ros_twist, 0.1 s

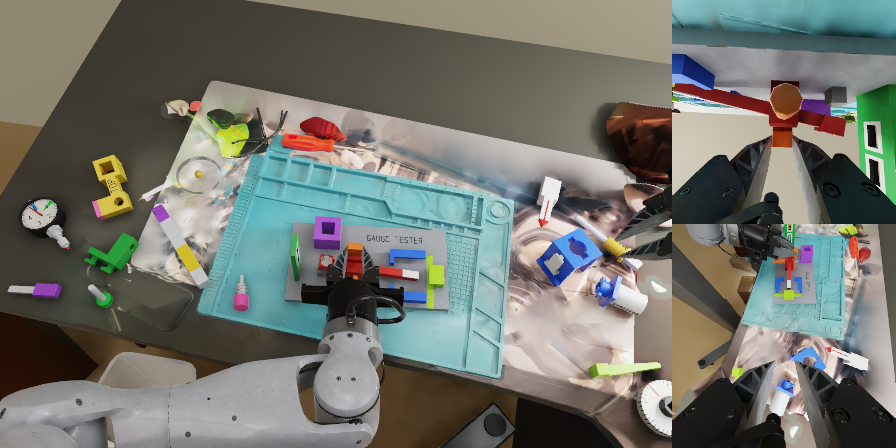R 443 -286 170, -6 50 -86, 99 10 -1, 23. L 432 66 71, 94 7 -33, -9 99 -5, 22. Camera 83 40 790, 47 7 -88, 16 -99 0

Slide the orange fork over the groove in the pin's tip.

right_twist: {linear: {x: 0.000, y: 0.000, z: 0.000}, angular: {x: 0.00, y: 0.00, z: 0.00}}
right_gripper: {position: 0.024}
left_twist: {linear: {x: 0.007, y: -0.005, z: 0.004}, angular: {x: 0.00, y: 0.00, z: 0.00}}
left_gripper: {position: 0.000}
